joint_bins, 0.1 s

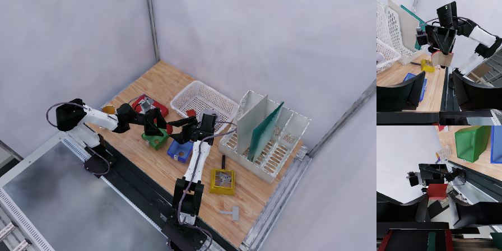R joints 24 88 78 -38 -55 69, 255 -16 289, 0 90 -43, -38 -39 -84, 52. L joints -31 75 25 67 38 -41, 242 21 261, 34 -91 22, -84 -19 51, 70. Camera -169 -454 1235, 43 35 -84, 63 -78 0

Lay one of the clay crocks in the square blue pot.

128 128 128 128 128 128 34 130 126 125 130 129 127 215
